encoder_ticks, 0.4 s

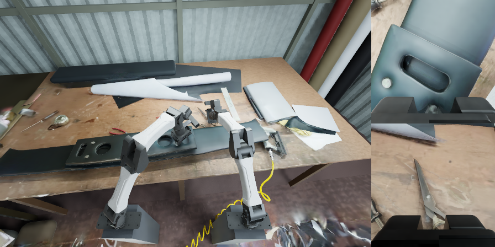R joints 12 147 125 -27 0 0, 605 -183 17, 64 12 -76, 20 -98 0, 6. L joints -36 133 128 -73 5 19, 371 39 106, 11 -18 -98, -82 -57 1, 16. Camera -110 -13 872, 63 1 -77, 0 -100 0
2181,3717,3465,1742,2051,2048,6,1643,3560,3501,1212,2099,2268,16

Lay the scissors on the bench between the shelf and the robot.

2181,3678,3466,1737,2050,2049,0,1646,3551,3479,1233,2042,2002,0
